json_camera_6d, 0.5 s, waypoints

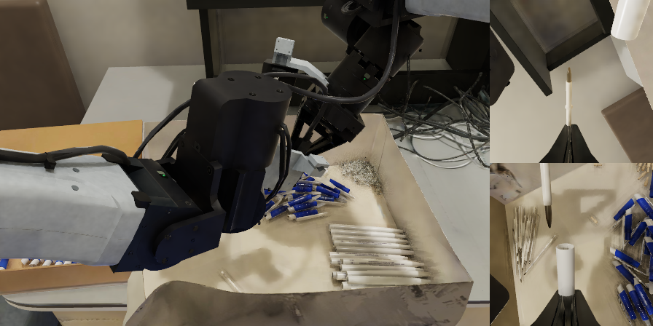R 62 -12 529, -59 72 36, 15 -34 93, 8. L -22 -66 502, -6 -54 84, -44 77 46, 1. Camera 492, -3 -74 -67
{"right": {"position": [0.062, -0.012, 0.529], "rotation": [-0.794, -0.600, -0.094, 0.147, -0.341, 0.929], "gripper": 0.008}, "left": {"position": [-0.022, -0.066, 0.502], "rotation": [0.896, 0.346, 0.280, -0.441, 0.770, 0.461], "gripper": 0.001}}

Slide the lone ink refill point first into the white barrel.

{"right": {"position": [0.062, -0.011, 0.529], "rotation": [-0.794, -0.600, -0.096, 0.146, -0.341, 0.929], "gripper": 0.000}, "left": {"position": [-0.021, -0.049, 0.514], "rotation": [0.874, 0.389, 0.291, -0.482, 0.765, 0.426], "gripper": 0.000}}
